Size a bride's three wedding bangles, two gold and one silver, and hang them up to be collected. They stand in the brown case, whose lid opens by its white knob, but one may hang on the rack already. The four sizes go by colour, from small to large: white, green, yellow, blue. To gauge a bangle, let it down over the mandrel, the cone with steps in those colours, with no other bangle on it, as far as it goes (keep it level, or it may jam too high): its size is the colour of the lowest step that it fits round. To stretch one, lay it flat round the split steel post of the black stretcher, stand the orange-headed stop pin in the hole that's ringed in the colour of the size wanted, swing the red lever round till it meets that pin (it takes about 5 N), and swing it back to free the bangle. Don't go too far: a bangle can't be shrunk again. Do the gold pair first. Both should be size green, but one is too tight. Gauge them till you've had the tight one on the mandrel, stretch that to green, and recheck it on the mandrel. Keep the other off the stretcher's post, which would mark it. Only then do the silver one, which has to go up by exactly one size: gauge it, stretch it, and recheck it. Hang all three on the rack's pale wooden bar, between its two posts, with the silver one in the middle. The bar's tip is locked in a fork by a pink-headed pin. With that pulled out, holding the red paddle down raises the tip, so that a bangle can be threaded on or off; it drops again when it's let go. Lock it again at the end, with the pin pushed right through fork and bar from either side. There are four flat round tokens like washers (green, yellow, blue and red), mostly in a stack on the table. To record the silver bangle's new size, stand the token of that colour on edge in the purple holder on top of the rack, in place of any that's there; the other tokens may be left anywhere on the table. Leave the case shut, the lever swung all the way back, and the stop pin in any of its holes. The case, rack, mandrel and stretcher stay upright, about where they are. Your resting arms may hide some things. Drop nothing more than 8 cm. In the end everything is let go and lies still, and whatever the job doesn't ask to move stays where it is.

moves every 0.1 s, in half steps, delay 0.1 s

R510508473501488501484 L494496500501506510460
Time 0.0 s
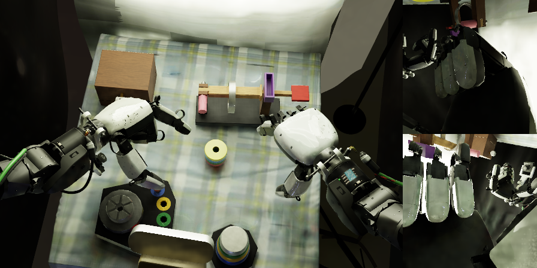C564 R538731349428570498525523406094 L489727350582547466539498592095

R515520442500474503484 L490492496503514520460
R527526436501474499489 L490486499504514521460
R535522439501474499500 L487486501507512524471
R535518436500470503500 L484488499507512527483
R531516449499474501500 L490490496504510521493
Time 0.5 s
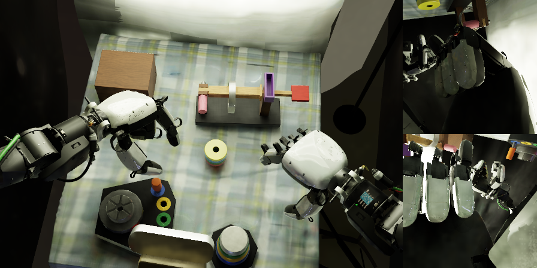C564 R541734336427567484543526413080 L487725349568561460548503587043

R531514449499474501500 L496490493507508524500
R532514439499468504500 L497492489510508530500
R527514448497474503500 L503490486506506523500
R514512475497488500500 L507492482510504524500
R503506492 L507498476518502533500
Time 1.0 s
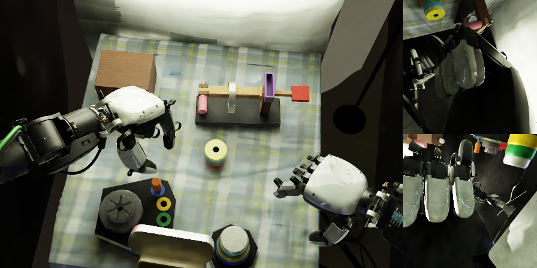C564 R549736324432565467560526425080 L485723348551577461552509585039

R499504496 L511498469521502535500
R496504496 L517500463523502534500
R497504494 L521506459523502531500
R497504494 L521512456523502531500
R497502497 L518516456525500531500
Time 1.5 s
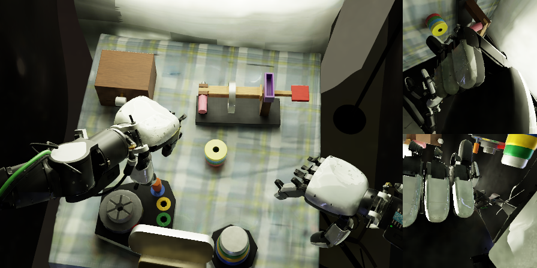C564 R549737324432565467561526425080 L484724344526594480547506588039

L517520458525500531500
L516516465513504518500
L511518475503504506500
L503518489503502503500
L493520496503500506500
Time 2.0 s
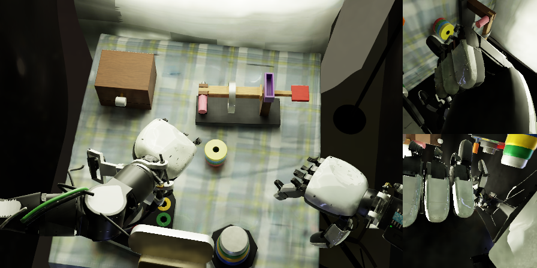C564 R549737323432565467561526425080 L487727338510599494546501589039

L494518494503500506500
L499518493
L499518493501502504500
L497518494
L499512496
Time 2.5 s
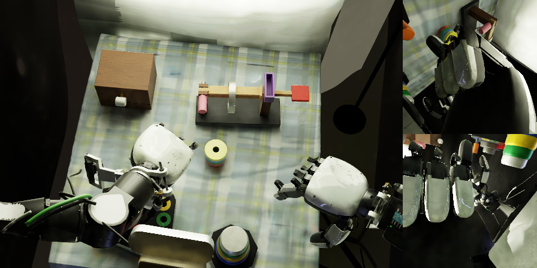C564 R549737323432565467561525425080 L485731338507600497546500589039

L501506496
L503502497
L504502496
L503502497
L504502496
L503502497
hold
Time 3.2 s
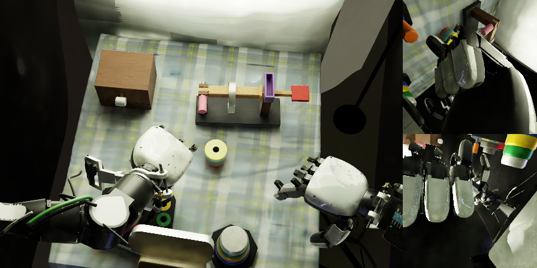C564 R549737323432565467561525425080 L485732338507600496546500589039

hold
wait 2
L497508503501500501500
L496516507
L494516506
L493514504
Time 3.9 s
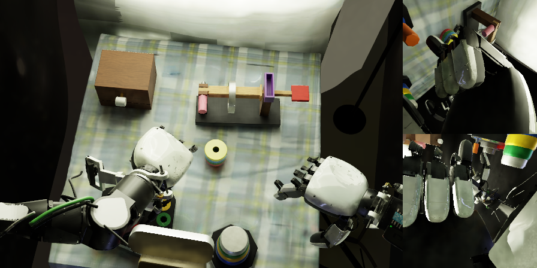C564 R549737323432565467561525425080 L484733338506600497546500589039

L494514503
L492514503
L490514504
L493512504
L494506503
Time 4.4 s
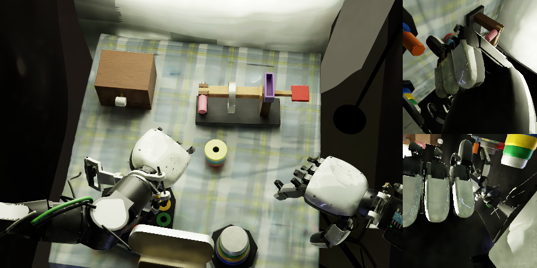C564 R549737323432565467561525425080 L483736339506600497546500589039

hold
hold
hold
L500500500500498500463
L500500500500498500463
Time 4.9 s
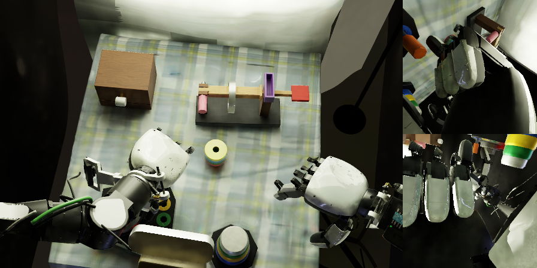C564 R549737323432565467561525425080 L483737339506600497546500589031

L500500500500500500479
L500500500500500500487
L500500500500500500487
L500500500500500500487
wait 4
L500484500
L500470500
L501460501
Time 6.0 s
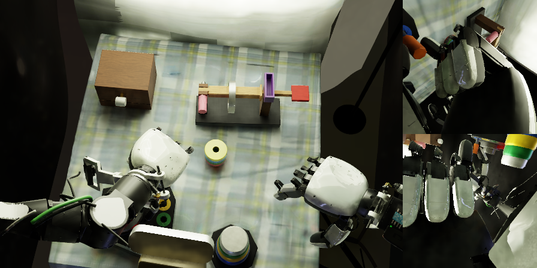C564 R549737323432565467561525425080 L483736339505600497546501589017

L501458501
L504462496
L506468492
L507480479
L508490469
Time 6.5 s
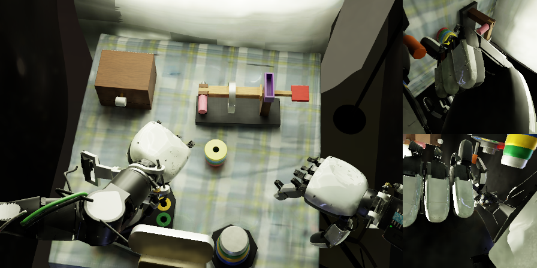C564 R549737323432565467561525425080 L483728338505600497546500589017

L510496462
L508498460
L511500458
L511500460
L510498473
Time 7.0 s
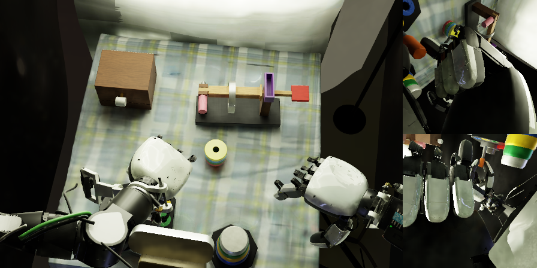C564 R549737323432565467561525425080 L484727330506600497545500589017

L508500477
L506500480
L507502479
L506502483
L504508490
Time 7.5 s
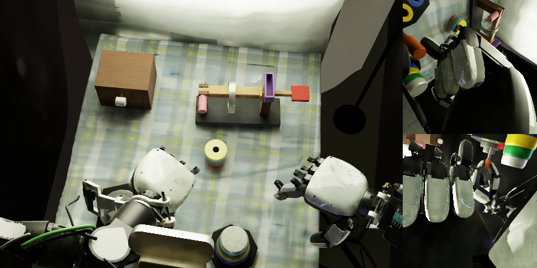C564 R549737323432565467561525425080 L486727325506600497545500589017

L504512496
L501514499
L501510499
hold
hold
